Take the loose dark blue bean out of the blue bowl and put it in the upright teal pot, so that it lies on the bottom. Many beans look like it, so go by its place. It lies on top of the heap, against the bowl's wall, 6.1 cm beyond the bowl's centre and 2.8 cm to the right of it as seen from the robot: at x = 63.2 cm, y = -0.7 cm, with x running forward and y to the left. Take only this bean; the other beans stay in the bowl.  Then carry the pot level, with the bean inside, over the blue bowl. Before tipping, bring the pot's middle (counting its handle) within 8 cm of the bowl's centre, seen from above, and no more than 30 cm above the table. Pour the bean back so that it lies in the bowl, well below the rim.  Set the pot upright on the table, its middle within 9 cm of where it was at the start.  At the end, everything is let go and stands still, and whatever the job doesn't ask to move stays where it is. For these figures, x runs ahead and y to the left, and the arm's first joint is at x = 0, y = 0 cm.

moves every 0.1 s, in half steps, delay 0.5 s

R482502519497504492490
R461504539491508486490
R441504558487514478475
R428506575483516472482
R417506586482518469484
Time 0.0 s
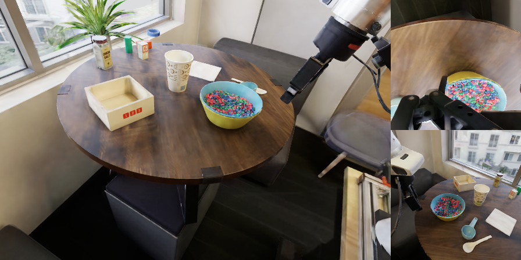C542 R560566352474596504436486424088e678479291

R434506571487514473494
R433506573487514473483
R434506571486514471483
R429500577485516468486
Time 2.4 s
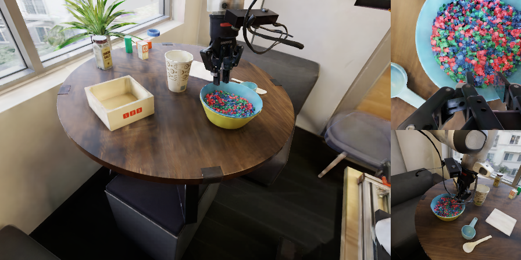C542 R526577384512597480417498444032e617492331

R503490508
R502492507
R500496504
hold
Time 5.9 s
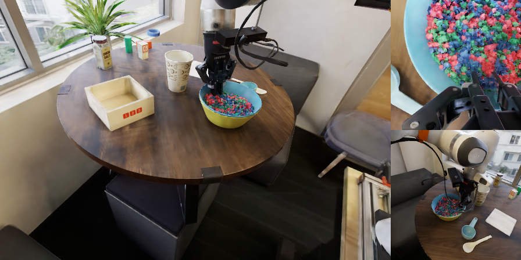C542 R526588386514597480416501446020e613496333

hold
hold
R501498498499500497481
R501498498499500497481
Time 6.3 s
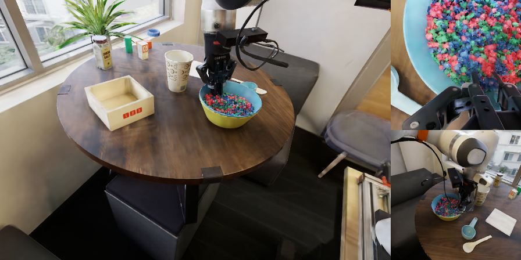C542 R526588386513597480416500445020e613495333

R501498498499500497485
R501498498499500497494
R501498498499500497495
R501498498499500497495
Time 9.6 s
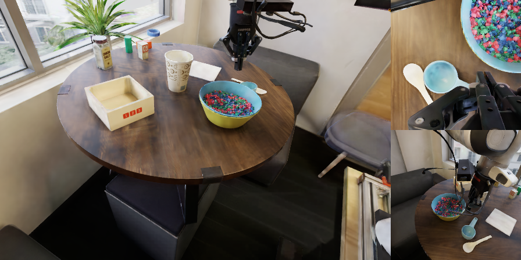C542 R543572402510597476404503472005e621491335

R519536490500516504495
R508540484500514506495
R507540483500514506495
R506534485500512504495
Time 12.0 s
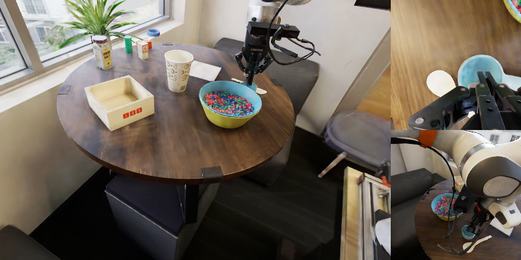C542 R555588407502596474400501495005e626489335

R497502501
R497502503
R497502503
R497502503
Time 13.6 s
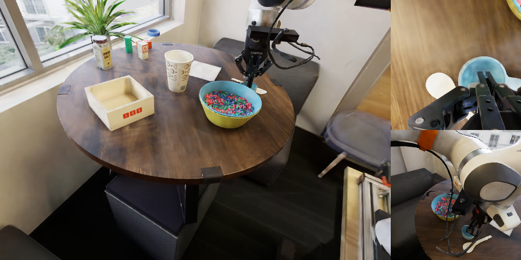C542 R555592407502597474400501496005e626489335

hold
hold
hold
hold
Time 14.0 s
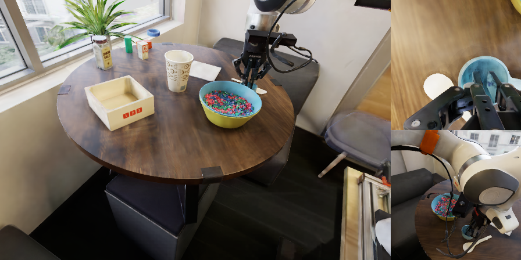C542 R555593407502596474400501496018e625490336

hold
hold
hold
hold
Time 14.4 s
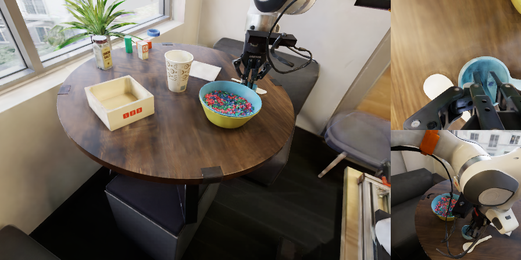C542 R555594407502596474400501496016e625490336

R500472500
R500446500
R518438503490500498510
R535438505479500498510
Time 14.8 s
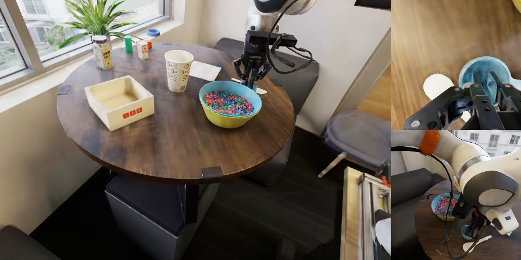C542 R555594407502596474400500495016e626490336

R542452508475500497506
R534480511479500498500
R522504509484500496500
R509520504489498496500
R502524501491498494500
R499522502493498495500
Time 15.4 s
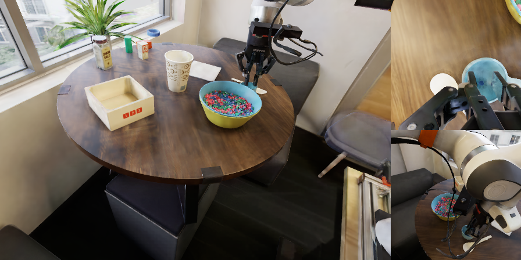C542 R559586407501594467400499495026e627489336

R501518503493500495500
R502514505493500497500
R504512506493500497500
R504508506494500498500
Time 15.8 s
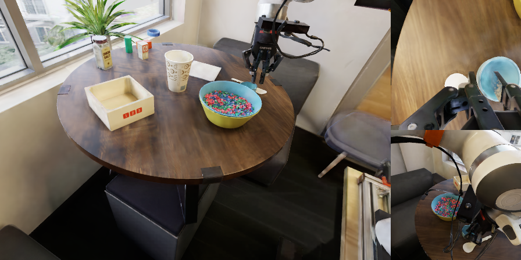C542 R562588407501593463400499495026e627490338

R503502508
R500498506
R500496504
R500496504
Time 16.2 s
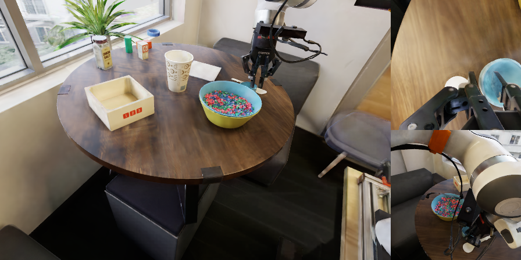C542 R562591406501592461400499495026e627491339

R500496504
R500496506
R500498506
R500500506
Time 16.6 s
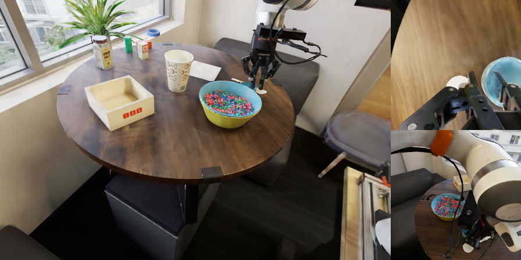C542 R562592407501592460400499495026e626491340

hold
hold
hold
hold
R500500496
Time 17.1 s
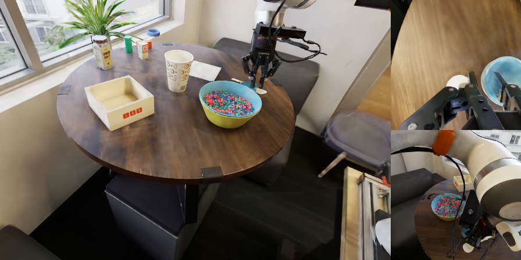C542 R562591407502591459400499495026e626492341

hold
hold
hold
hold
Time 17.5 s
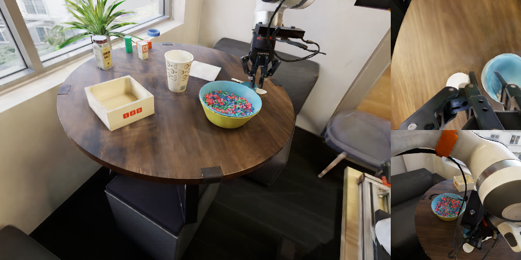C542 R562591408502591459400500495026e625493341

hold
R501500498500500500474
R501500498500500500475
R501500498500500500478
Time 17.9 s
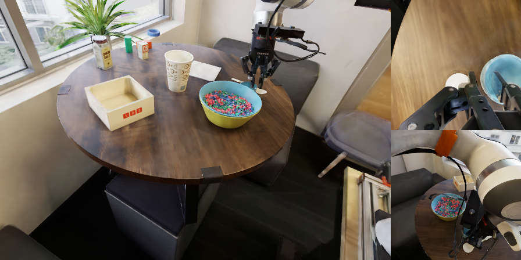C542 R562591408502591459400500495026e625493341

R501500498500500500488
hold
hold
hold
hold
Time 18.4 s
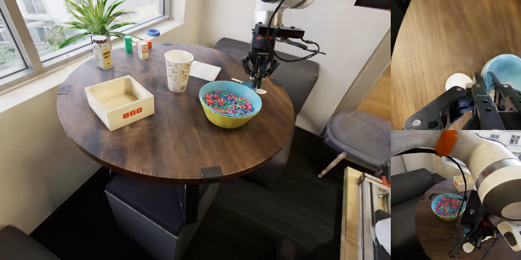C542 R562591408502591459400500495004e625493341

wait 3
R501480498
R501460498
R501424498
R500392500
R497370501
R497362501
R482390480
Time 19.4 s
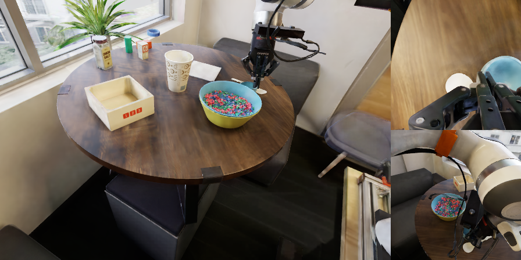C542 R562591407502591459400500495004e626492341

R468422460
R460454448
R451478434
R449490426
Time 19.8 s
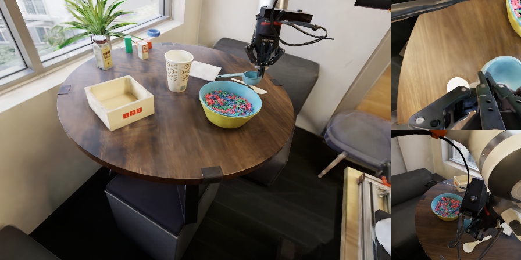C542 R562575406501591458400499494004e627490338

R450496420
R467498442
R466498444
R465498448504506501497
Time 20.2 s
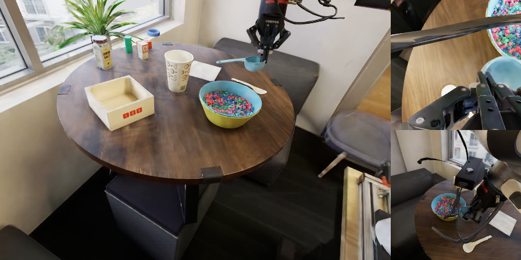C542 R557565399502591459400499494004e629488334

R470498456504506501497
R471498459504504501497
R473498464
R474498466504504501497
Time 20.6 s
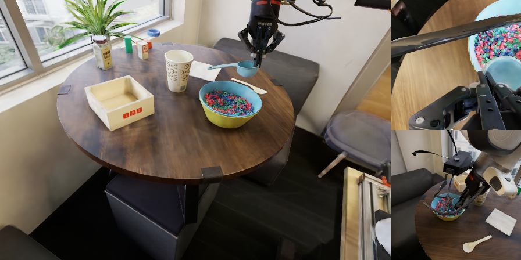C542 R549565388504591458400501493004e628486331

R476498469503504503497
R480498475503504503497
R482498480506504502497
R485498483506506502497
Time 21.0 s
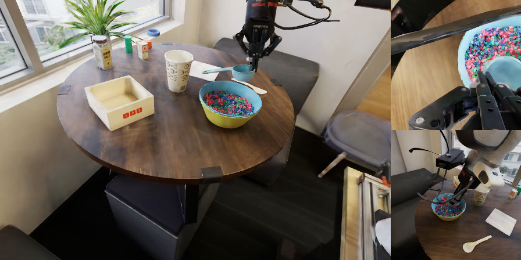C542 R546565382504591458400501493004e628485329

R485498483507506503497
R487498484507504503497
R491498490523504502497
R495498496537504504497
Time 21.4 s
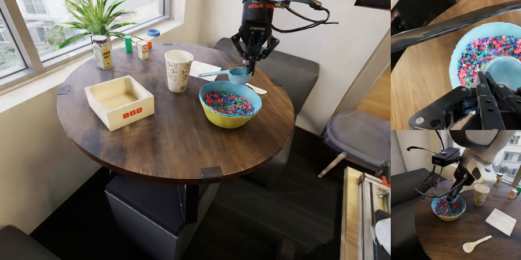C542 R543565377504591458400501493004e628485327

R500498500551502503497
R505494498557502503497
R510494497561500502497
R513494501561500502497
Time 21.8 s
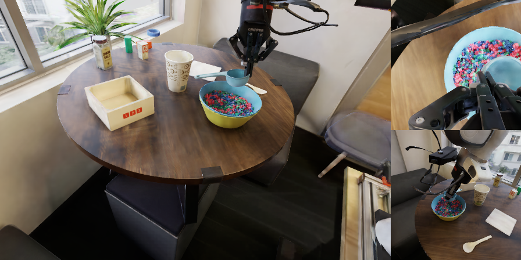C542 R541565375503592460400500494004e630484325

R514496503561500504497
R511496504561500504497
R511496504560500506497
R509494504560500506497
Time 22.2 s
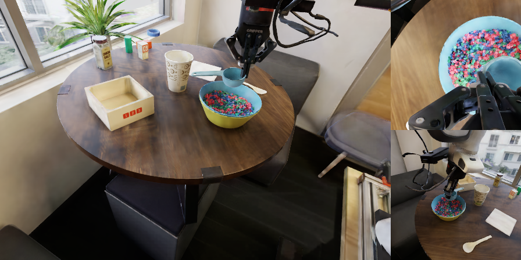C542 R539566375502599483400501495004e635481319

R507492503560500506497
R506490502560498506497
R503490503560498506497
R501488503560498506497
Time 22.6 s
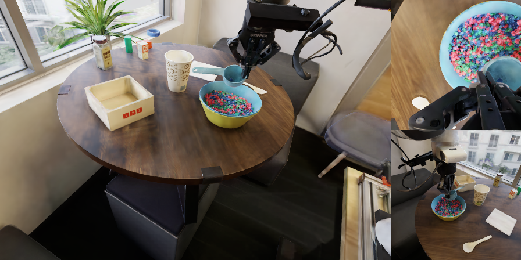C542 R540566376501599515400502495004e643477311

R501488503558498505497
R499486504557496507497
R498486506557496507497
R497486507557496507497
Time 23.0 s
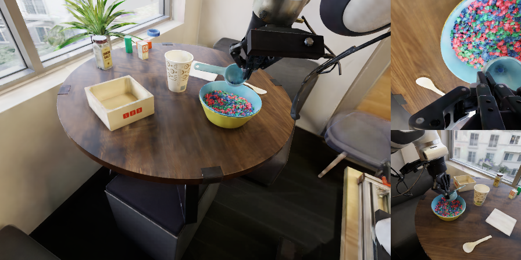C542 R540566376500592539400502496004e648476307

R498484506558496505497
R498484506558496505497
R496482505559498504497
R493484506559498504497
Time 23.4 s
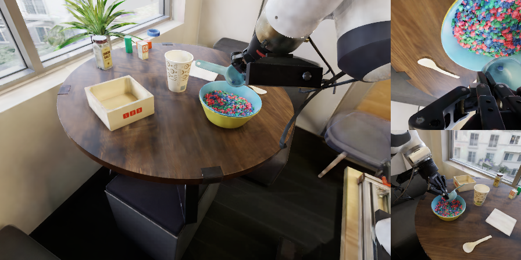C542 R541566376499575566400502496004e650476303

R489486506559498504497
R483490504556496505497
R480494503556496505497
R478494502556496505497
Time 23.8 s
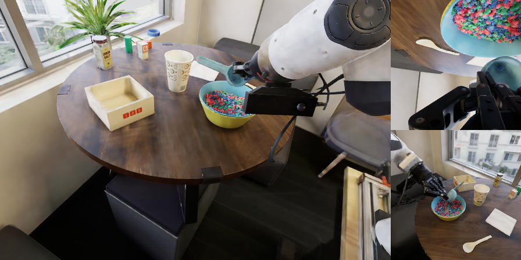C542 R542565377498553585400501496004e648476302

R477496499557494503497
R474498496557494503497
R472500494540494503497
R471504493523494502497
